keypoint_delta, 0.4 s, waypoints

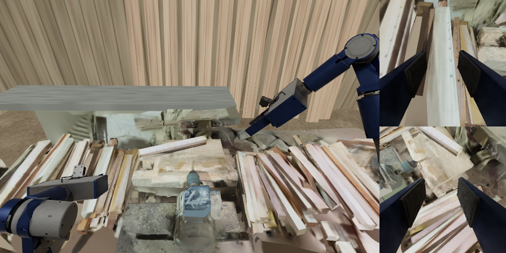R 204 307 491, -49 82 29, 50 -1 87, 42. L -317 464 415, -10 60 79, 99 0 13, 42. Base. Camera 494, 0 53 85, 100 -1 0

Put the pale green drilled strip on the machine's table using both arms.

R500500499503501506498500498 L500503499515500501484500497 B500500500
